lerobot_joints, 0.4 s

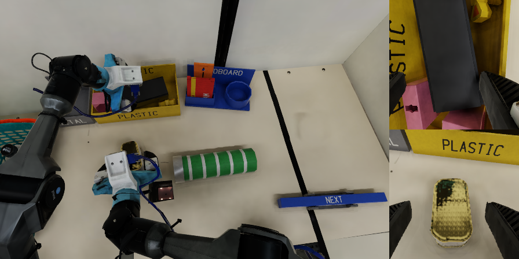R joints 69 120 -80 -66 49 105, 326 109 74, 78 11 -62, 13 -99 0, 85. L joints -15 135 -128 -13 64 83, 553 100 92, 35 -30 -89, -93 -1 -37, 81. Camera 114 -36 706, 41 -7 -91, -13 -99 2
{"right_j1.pos": 69.3, "right_j2.pos": 119.8, "right_j3.pos": -80.4, "right_j4.pos": -66.2, "right_j5.pos": 49.2, "right_j6.pos": 105.2, "right_grip.pos": 92, "left_j1.pos": -14.5, "left_j2.pos": 135.0, "left_j3.pos": -128.1, "left_j4.pos": -13.4, "left_j5.pos": 63.8, "left_j6.pos": 82.7, "left_grip.pos": 87}

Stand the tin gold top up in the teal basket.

{"right_j1.pos": 69.2, "right_j2.pos": 119.8, "right_j3.pos": -80.4, "right_j4.pos": -66.4, "right_j5.pos": 49.2, "right_j6.pos": 105.3, "right_grip.pos": 92, "left_j1.pos": -14.2, "left_j2.pos": 121.9, "left_j3.pos": -107.0, "left_j4.pos": -16.1, "left_j5.pos": 46.5, "left_j6.pos": 86.3, "left_grip.pos": 89}
